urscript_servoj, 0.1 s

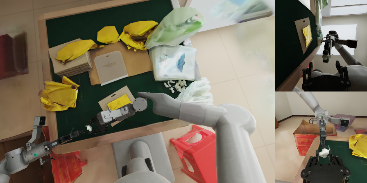R joints 48 32 -87 -91 49 -13 34, 280 159 123, -18 97 -14, 98 18 1, 28. L joints -48 83 96 -93 -110 39 -62, 271 220 121, 19 -97 -14, 3 -14 99, 70. Camera 284 -70 703, 19 -4 -98, -24 -97 -1
servoj([0.8427, 0.5662, -1.5224, -1.5935, 0.8601, -0.2182, 0.5955]) # right
rq_move(153) # right
servoj([-0.8377, 1.4552, 1.6790, -1.6282, -1.9208, 0.6762, -1.0800]) # left
rq_move(2) # left

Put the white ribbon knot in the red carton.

servoj([0.8162, 0.5409, -1.4932, -1.5867, 0.8371, -0.1923, 0.5939]) # right
rq_move(255) # right
servoj([-0.8387, 1.4463, 1.6776, -1.6495, -1.9411, 0.6706, -1.0485]) # left
rq_move(0) # left
